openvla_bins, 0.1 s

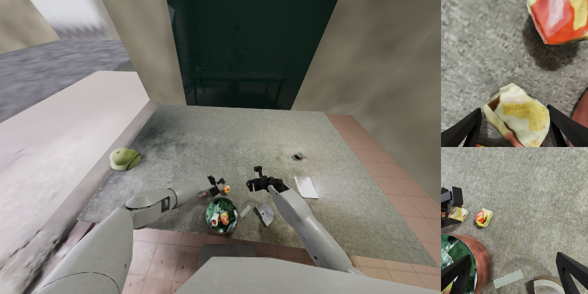R 214 233 813, -32 17 93, 93 -13 34, 89. L -50 354 1000, 13 58 81, 50 66 -55, 66. Base. Camera 1028, 0 -63 -77

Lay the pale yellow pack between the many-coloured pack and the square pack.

122 131 127 126 127 124 254 128 131 128 127 128 129 190 128 128 128
